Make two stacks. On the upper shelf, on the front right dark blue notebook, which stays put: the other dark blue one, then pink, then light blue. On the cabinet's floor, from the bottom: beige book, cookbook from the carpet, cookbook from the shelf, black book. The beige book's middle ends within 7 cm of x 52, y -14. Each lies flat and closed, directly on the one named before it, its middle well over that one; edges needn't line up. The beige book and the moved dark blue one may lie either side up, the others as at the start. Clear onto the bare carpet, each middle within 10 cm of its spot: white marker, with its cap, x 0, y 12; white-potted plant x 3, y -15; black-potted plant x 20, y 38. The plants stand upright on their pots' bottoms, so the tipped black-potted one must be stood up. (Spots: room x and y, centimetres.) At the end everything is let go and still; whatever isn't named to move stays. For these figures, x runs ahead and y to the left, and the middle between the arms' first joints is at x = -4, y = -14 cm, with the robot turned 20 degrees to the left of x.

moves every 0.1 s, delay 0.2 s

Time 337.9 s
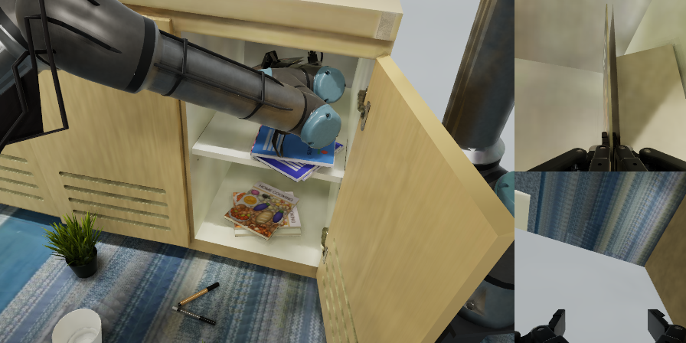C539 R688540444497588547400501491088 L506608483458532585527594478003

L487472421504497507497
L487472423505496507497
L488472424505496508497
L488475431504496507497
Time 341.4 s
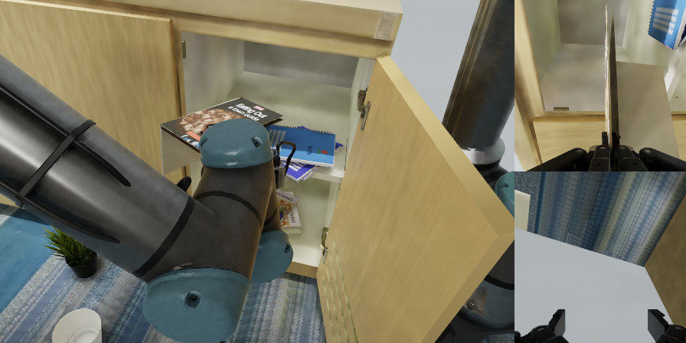C539 R688540444497588547400501491088 L479600387471510595505600491003

L509580471495512497497
L516585483493511497497
L521588492492510497497
L527585504492508497497
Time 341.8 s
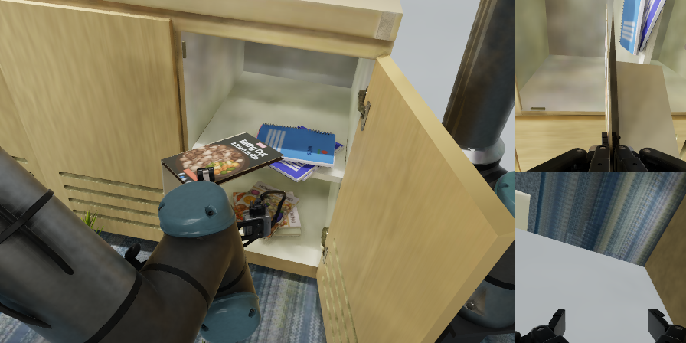C539 R688540444497588547400501491088 L479615379480513597506599488003

L531581514492506497497
L536573527493503496497
L540567538493501495497
L544560548494499495497
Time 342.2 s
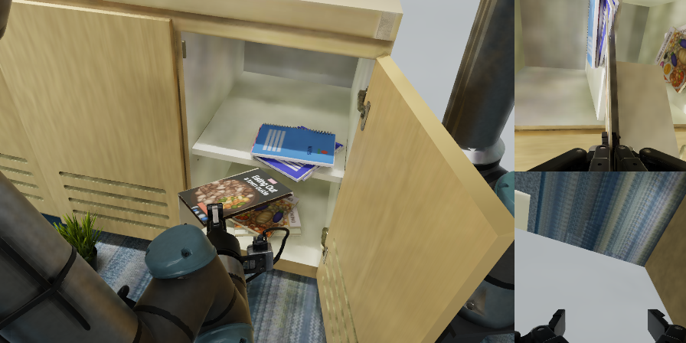C539 R688540444497588547400501491088 L486635379487520597508598481003

L548554556494497494497
L550548562494496494497
L551543567494496494497
L552538570495495495497
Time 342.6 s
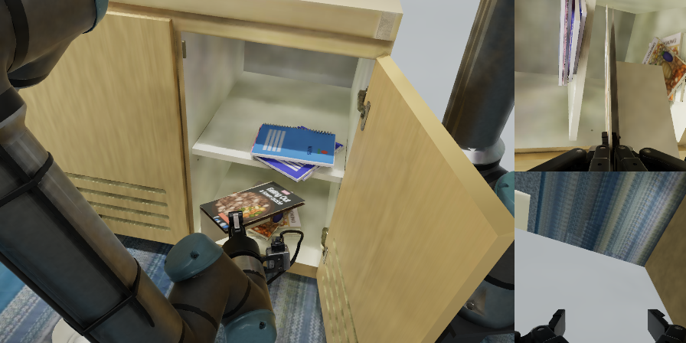C539 R688540444497588547400501491088 L496650389488526596512596475003

L552535571495495495497
L549530569496495496497
L546527567496495496497
L539523561497496497497
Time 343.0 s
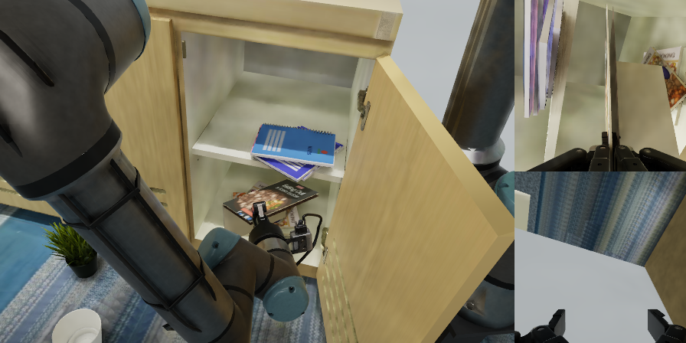C539 R688540444497588547400501491088 L510661407485532593518594470003

L533520555498497498497
L525517547
L519514540
L512510528
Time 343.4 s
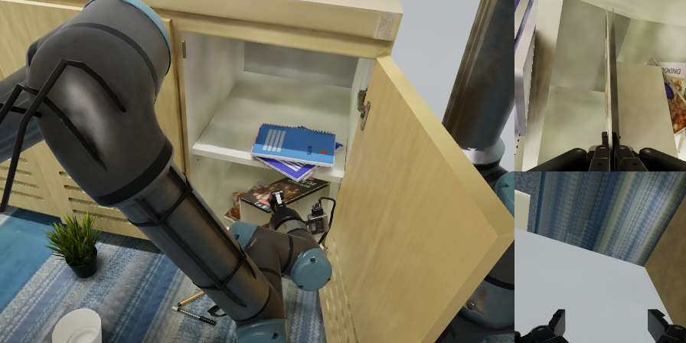C539 R688540444497588547400501491088 L519665420483535592521593469003

L507507518
L503504510
L501503505
L500502502
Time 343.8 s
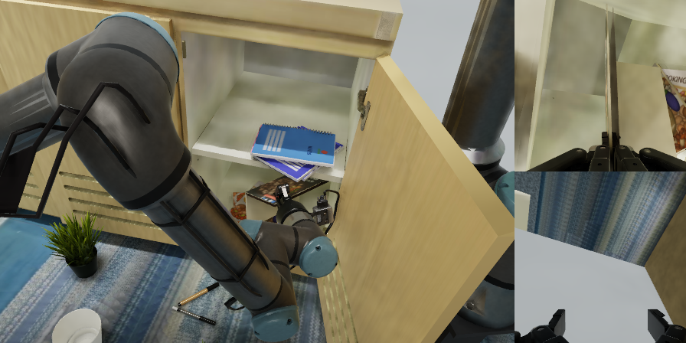C539 R688540444497588547400501491088 L523668428483535592522592469003

hold
hold
hold
hold
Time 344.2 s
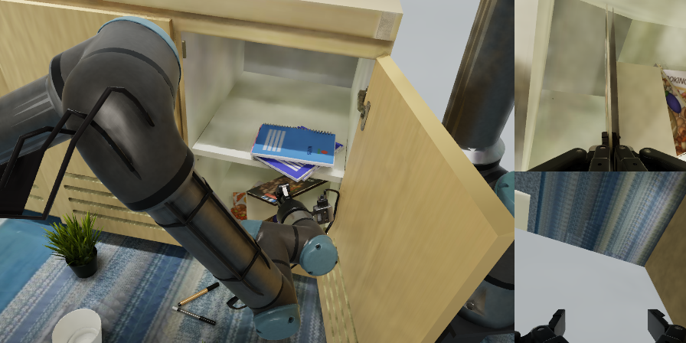C539 R688540444497588547400501491088 L523669429482535592522592469003

hold
L495503505
L490507511
L489512515
L487517517
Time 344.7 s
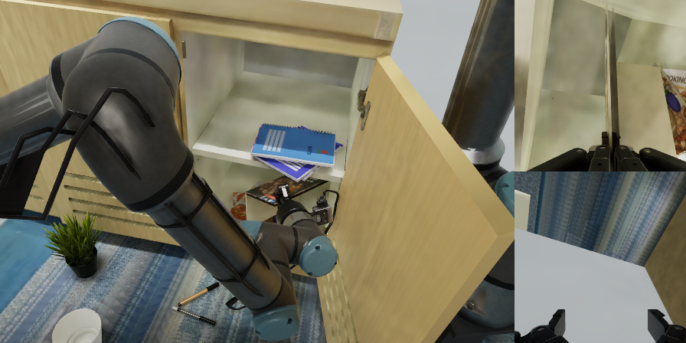C539 R688540444497588547400501491088 L522669429483535592522592469003

L486518518
L486517519
L482517526
L477517533
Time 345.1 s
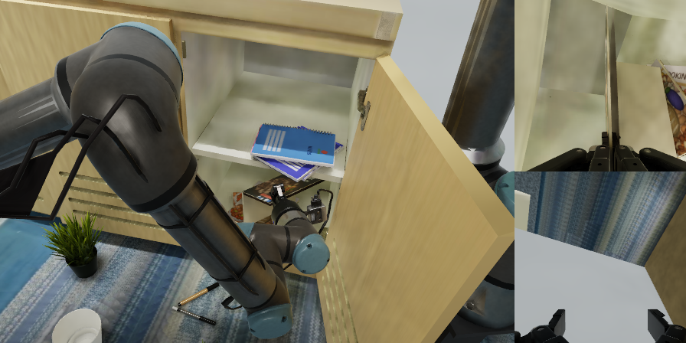C539 R688540444497588547400501491088 L520672432483535592522592469003

L471524541
L466532548
L466544548
L467554546499500499497
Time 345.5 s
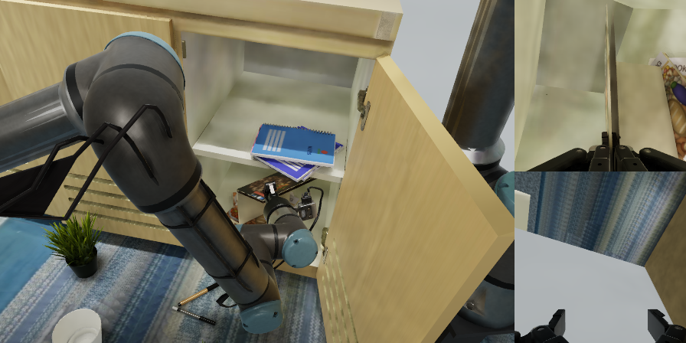C539 R688540444497588547400501491088 L515676439483535592522592469003

L473561537
L478565529
L485560521
L489555514
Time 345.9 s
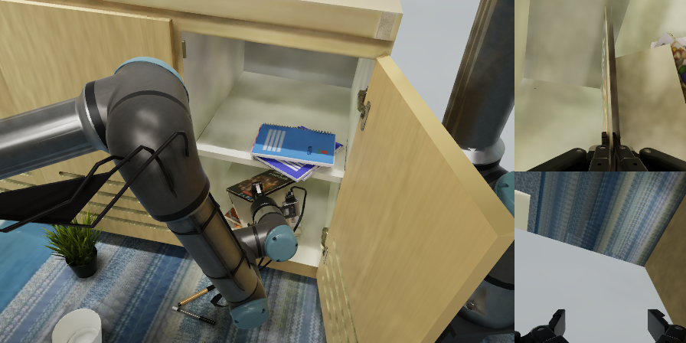C539 R688540444497588547400501491088 L507688450483535592522592469004

L493544509
L496535506
L498523503
L499515502
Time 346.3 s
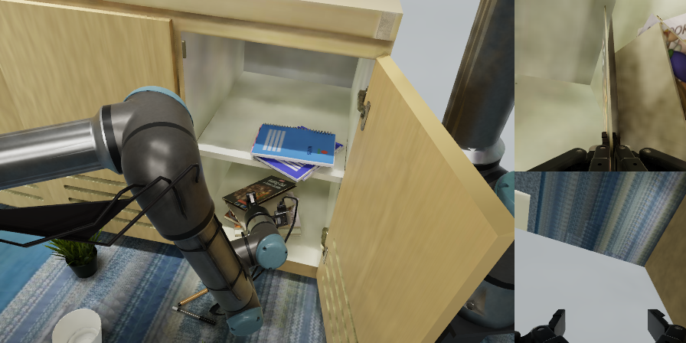C539 R688540444497588547400501491088 L504702454483536592522592468003

L499508501
L499505501
L499503501
L500502501
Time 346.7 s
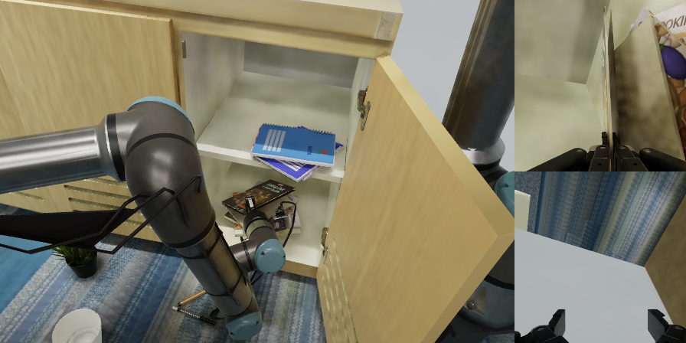C539 R688540444497588547400501491088 L504705454483536592522592468003

hold
hold
hold
hold
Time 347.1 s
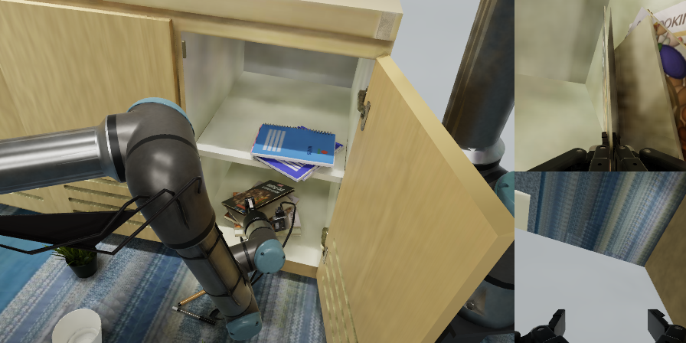C539 R688540444497588547400501491088 L504706455483536592522592468003

hold
L500499500500499500523
L500499500500499500523
L500500500500499500523
L500499500500500500523
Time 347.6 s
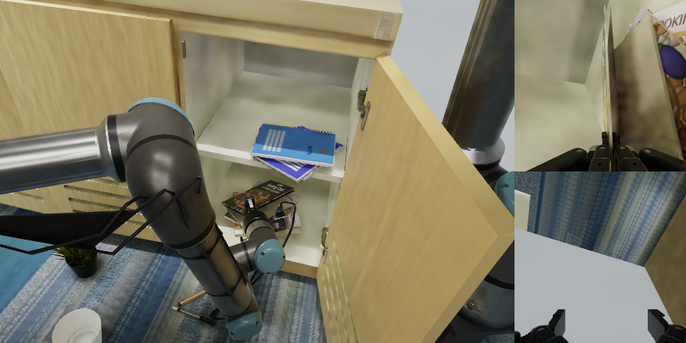C539 R688540444497588547400501491088 L504706455483536592522592468003

L501498500500500500516
L501498500
hold
hold
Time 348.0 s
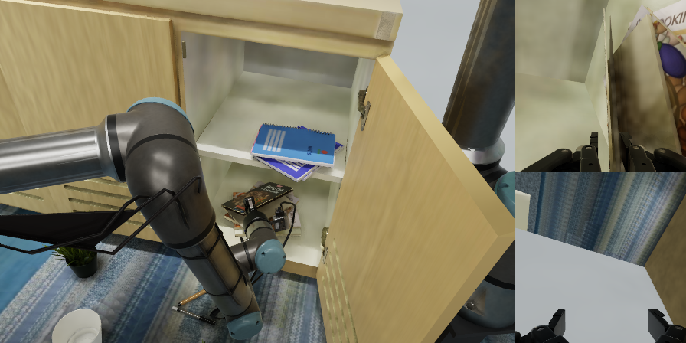C539 R688540444497588547400501491088 L503706455482536591523592468026

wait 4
L502498492
L503496483
L506490472
L507485463
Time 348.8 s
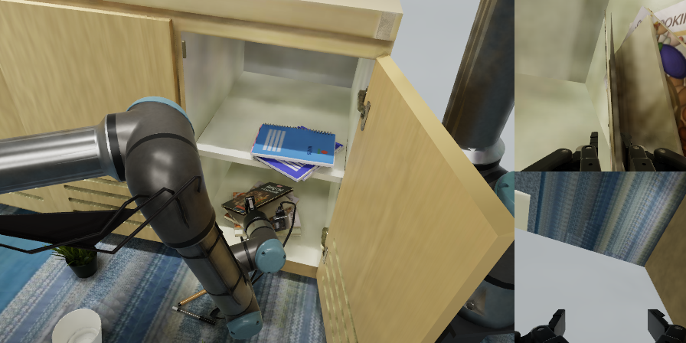C539 R688540444497588547400501491088 L504706454482536592522592468026

L506481466499500500500
L504478470
L500475484497501501500
L497473496495501501500
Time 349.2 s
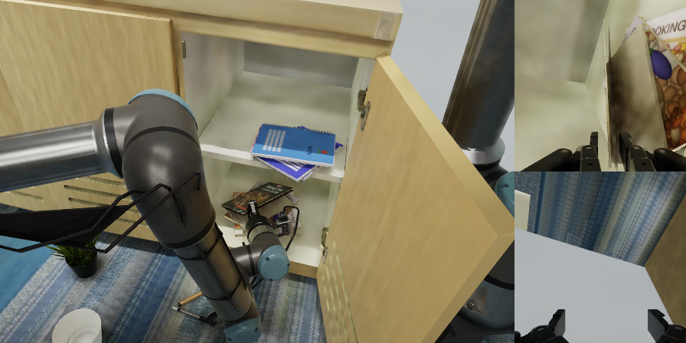C539 R688540444497588547400501491088 L505703447482536591522592468026

L495477509493502502500
L494483518492502502500
L493495528490502502500
L493505534489503502500
